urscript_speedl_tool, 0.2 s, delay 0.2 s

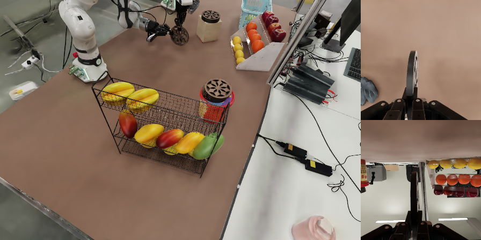R -10 729 1237, 91 0 -41, 41 0 91, 10. L 41 683 1215, 0 100 -1, -41 -1 -91, 10. Camera 871, 5 81 58, 100 -6 0

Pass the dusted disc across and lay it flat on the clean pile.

speedl(in_tool([0.000, 0.000, 0.000, 0.00, 0.00, 0.00]), a=5) # right
rq_move(159) # right
speedl(in_tool([0.000, 0.000, 0.000, 0.00, 0.00, 0.00]), a=5) # left
rq_move(255) # left
